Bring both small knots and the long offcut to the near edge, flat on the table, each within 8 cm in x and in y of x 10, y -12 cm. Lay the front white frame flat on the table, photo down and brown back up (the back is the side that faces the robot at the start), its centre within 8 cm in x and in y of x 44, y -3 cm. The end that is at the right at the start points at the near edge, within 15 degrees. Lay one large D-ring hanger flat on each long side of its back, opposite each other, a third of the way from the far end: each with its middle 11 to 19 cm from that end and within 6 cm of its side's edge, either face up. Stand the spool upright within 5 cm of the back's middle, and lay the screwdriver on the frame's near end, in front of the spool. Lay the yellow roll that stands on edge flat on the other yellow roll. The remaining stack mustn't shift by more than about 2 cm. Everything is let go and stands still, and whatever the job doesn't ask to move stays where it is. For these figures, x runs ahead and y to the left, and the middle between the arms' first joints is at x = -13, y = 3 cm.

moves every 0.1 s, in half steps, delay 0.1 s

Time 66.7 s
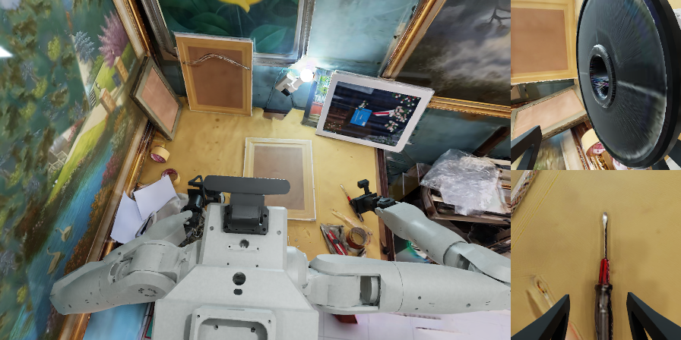C561 R617811383476582551593505537049e653698274 L438795395505537593498593463089e359754272

R531524465494500487500
R531524465494500487500
R525522471493502491500
R523522474492504493500
R522520476492504493500
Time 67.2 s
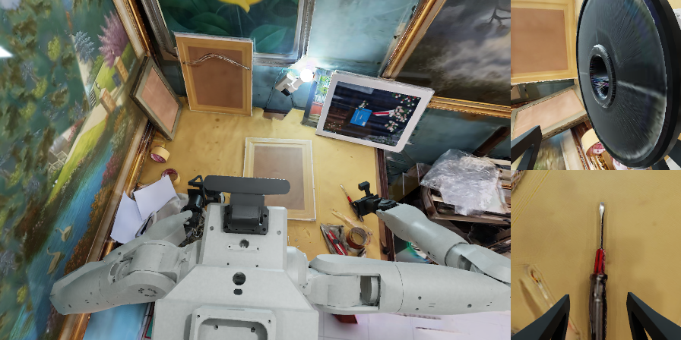C561 R619812381478583550592501539049e653697273 L438795395505537593498593463089e359754272

R521520477494504494500
R521520477494504494500
R521520477494504494500
R514516480496502495500
R509508489
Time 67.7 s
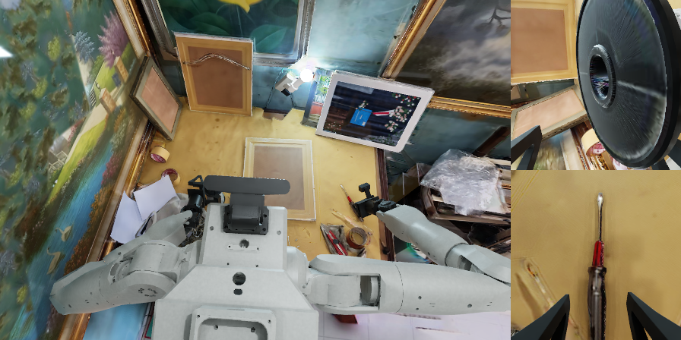C561 R620814378480585549593500538049e653697273 L438795395505537593498593463089e359754272

R505502496
hold
hold
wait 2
R497518505497502501500
R493532508
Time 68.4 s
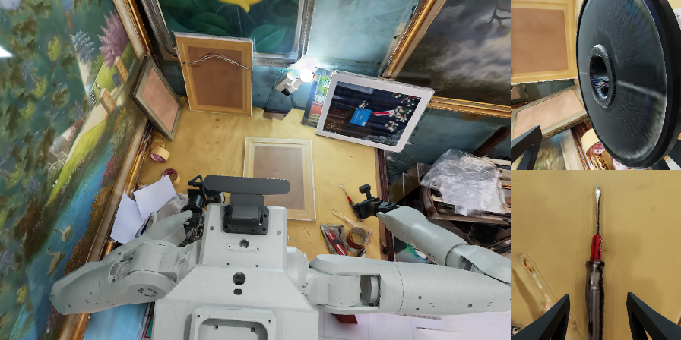C561 R622815378481586548593499537049e653698273 L438795395505537593498593463089e359754272

R489538510497502501500
R485526505
R489520503
R492518505
R497518505
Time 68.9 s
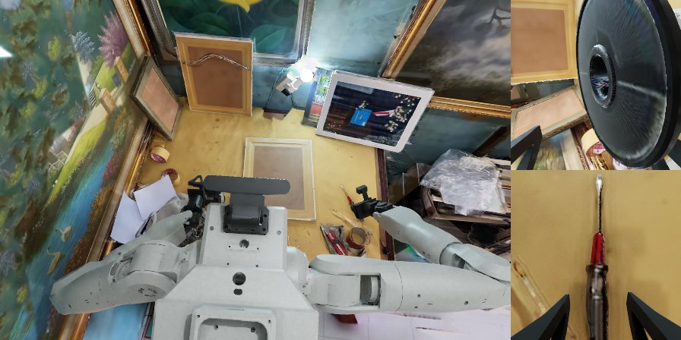C561 R620820379482586547593500536049e652702275 L438795395505537593498593463089e359754272

R492518505
R491518504
R493518503
R495516504
R495510504500500500460
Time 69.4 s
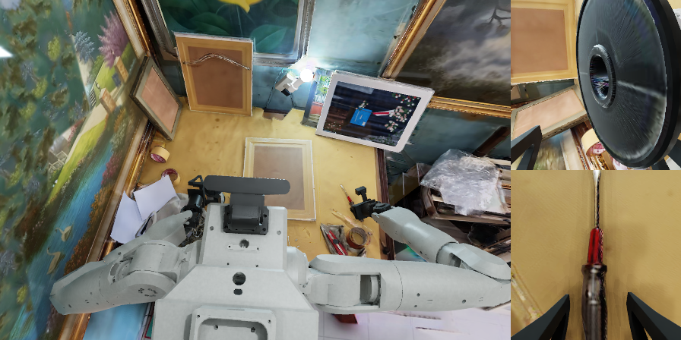C561 R621825379482587546593500536049e652705276 L438795395505537593498593463089e359754272

R495504504500500500460
R493502503502500501474
R493500503501500503490
R495500501499500502490
R496500502500500500490
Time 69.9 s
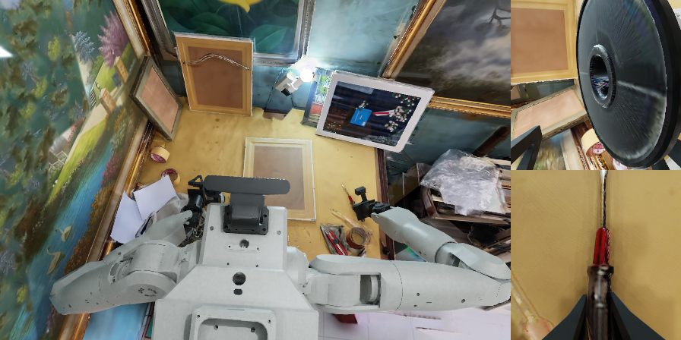C561 R620825380483587546593499536020e652706276 L438795395505537593498593463089e359754272

R495500504
R493500503
R496500502
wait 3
R491458499500496500490
R486416501
R466424498500486500490
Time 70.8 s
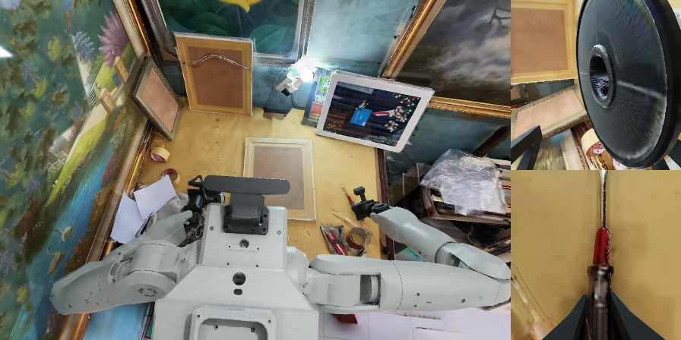C561 R616822377481588544592501538020e652705276 L438795395505537593498593463089e359754272

R463446511504480498490
R448482506503478499490
R425498497499476502490
R421502499499474502490
R426500500500474500490
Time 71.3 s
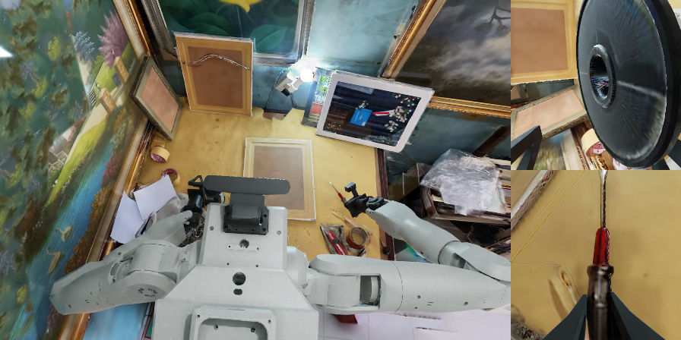C561 R603815379473587541583500555020e652703276 L438795395505537593498593463089e359754272

R430496504500476500490
R430496504502476501490
R430496507502476501490
R430496504500476500490
R430496504500476500490
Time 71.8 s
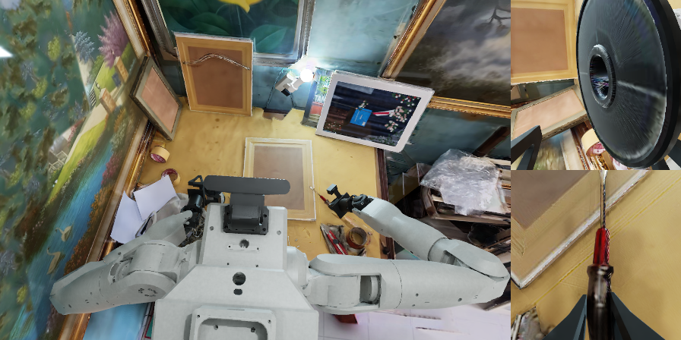C561 R585816379465587533569501572020e650710281 L438795395505537593498593463089e359754272

R427496505502476501490
R429496506502476501490
R428498503502474501490e484544519
R429496506502474501490e483546520
R426500502502476501490
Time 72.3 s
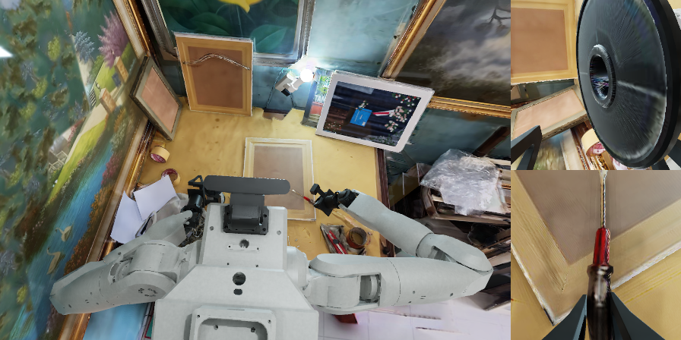C561 R568813383458586528552498585020e647719287 L438795395505537593498593463089e359754272

R422512486496476500490
R425504497498476499490
R428494508502474501490
R430488516503476502490
R460492513504486500490
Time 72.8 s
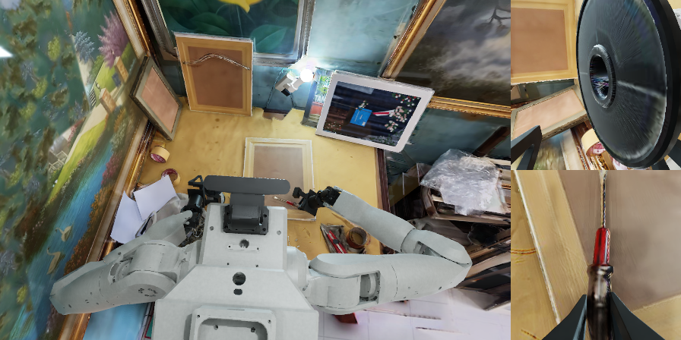C561 R549816379453587515531501595020e642729294 L438795395505537593498593463089e359754272

R464496509503488499490
R467502501501486498490
R464500506500486500490
R473496510502492501490
R488502509502496501490
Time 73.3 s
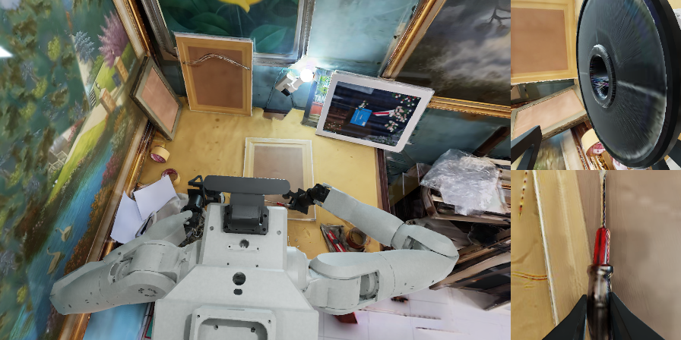C561 R539817378451587509521502598020e638734300 L438795395505537593498593463089e359754272

R497512505
R497516505501498498490e490518501
R493514503e490518501
R491514499500496500490
R494518494
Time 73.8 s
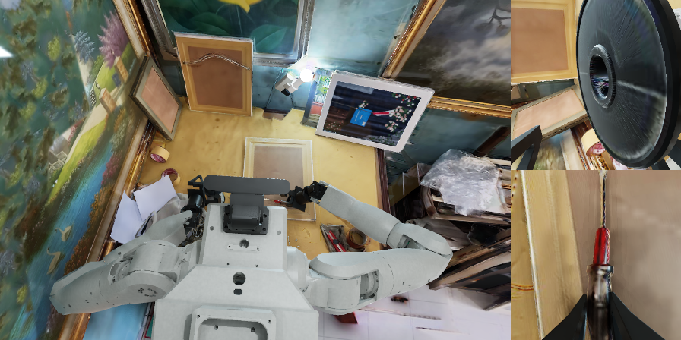C561 R538819381451587510519499598020e636737301 L438795395505537593498593463089e359754272

R497514498
R501510503502498501523
R502506504502498501523
R506504501500500500517
R504500500
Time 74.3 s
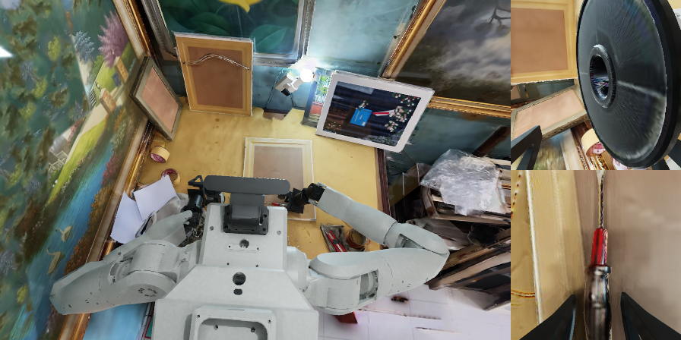C561 R537821380451587509517500598041e635738302 L438795395505537593498593463089e359754272

R504500500
R504502500
R504502500
R504502500
R503500499
hold
L500498504e504504498
L495492516e513512489
L484482530499502502500e524524479
L473478537497502505500e536534468
